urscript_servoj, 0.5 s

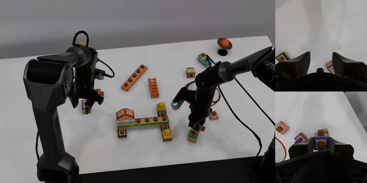R joints 33 105 -48 5 39 -19, 220 -137 87, 0 0 -100, -78 62 0, 31. L joints -19 102 -62 11 60 8, 291 255 148, -3 15 -99, 53 84 12, 43. Camera -489 151 1047, 68 -7 -73, -11 -99 0
servoj([0.5846, 1.8256, -0.8294, 0.0800, 0.6808, -0.3391]) # right
rq_move(175) # right
servoj([-0.3254, 1.7850, -1.0844, 0.1959, 1.0394, 0.1328]) # left
rq_move(144) # left

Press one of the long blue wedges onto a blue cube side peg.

servoj([0.6062, 1.8426, -0.8416, 0.0825, 0.6762, -0.4546]) # right
rq_move(255) # right
rq_move(143) # left
